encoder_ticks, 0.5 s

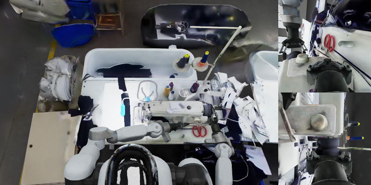R joints -101 56 47 87 -60 21 23, 423 -482 158, 99 10 -10, 10 1 100, 76. L joints 35 -86 58 -70 49 4 9, 336 -357 52, 23 -86 -45, -20 41 -89, 0. Camera 7 -23 1416, 39 1 -92, 0 -100 -1
899,2686,2581,3041,1361,2291,2310,76,2444,1070,2709,1249,2605,2093,2151,0

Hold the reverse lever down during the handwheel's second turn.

1039,2737,2501,2804,1225,2308,2674,72,2445,1068,2711,1252,2604,2093,2157,0
